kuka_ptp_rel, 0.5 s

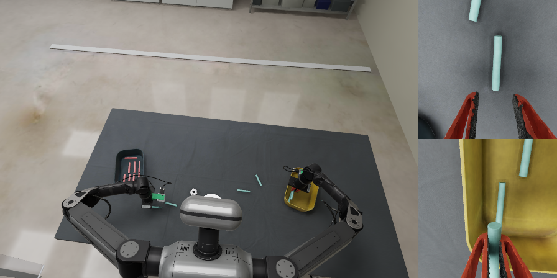R joints 28 121 -90 -5 -77 51, 456 -435 101, 2 5 -100, -32 -95 -6, 9. L joints -18 120 -51 23 80 17, 322 325 71, 1 -1 -100, -100 -6 -1, 30. Camera -107 -3 1363, 56 4 -83, 9 -100 2

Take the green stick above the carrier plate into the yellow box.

R: PTP_REL {A1 -7.61, A2 3.46, A3 -10.59, A4 -3.14, A5 6.61, A6 -5.02}
R: GRIP(0.0)
L: PTP_REL {A1 0.21, A2 0.01, A3 -0.01, A4 0.16, A5 -0.06, A6 -0.10}
L: GRIP(30.2)
